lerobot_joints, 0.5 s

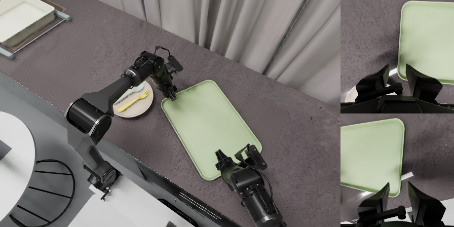R joints 52 80 -62 -11 58 81, 226 -78 69, 29 12 -95, -41 -88 -24, 44. L joints 0 96 -78 -7 59 28, 385 266 65, 29 -9 -95, -43 -90 -5, 42. Camera -14 -10 802, 38 26 -89, 55 -83 0
{"right_j1.pos": 51.7, "right_j2.pos": 80.1, "right_j3.pos": -61.6, "right_j4.pos": -10.8, "right_j5.pos": 58.0, "right_j6.pos": 81.1, "right_grip.pos": 44, "left_j1.pos": 0.3, "left_j2.pos": 96.5, "left_j3.pos": -78.0, "left_j4.pos": -7.2, "left_j5.pos": 58.9, "left_j6.pos": 28.0, "left_grip.pos": 42}

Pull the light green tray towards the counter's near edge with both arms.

{"right_j1.pos": 55.7, "right_j2.pos": 85.3, "right_j3.pos": -67.3, "right_j4.pos": -12.7, "right_j5.pos": 66.1, "right_j6.pos": 87.3, "right_grip.pos": 39, "left_j1.pos": -0.2, "left_j2.pos": 100.2, "left_j3.pos": -84.5, "left_j4.pos": -7.2, "left_j5.pos": 66.0, "left_j6.pos": 29.0, "left_grip.pos": 42}
